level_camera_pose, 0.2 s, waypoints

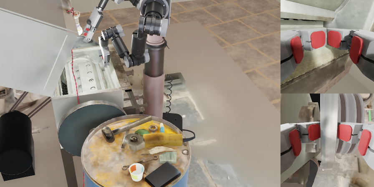R -427 1306 2353, -49 86 -13, -25 1 97, 15. L -258 1350 2142, -10 80 59, -25 -59 77, 0. Base. Head 24 60. Camera 1378, 0 61 79, 100 0 0
R393826838451586487475501597015 L436837786490580559475441577000 B500500500 E500500

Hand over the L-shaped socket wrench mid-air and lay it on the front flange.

R396828839451586487475501597013
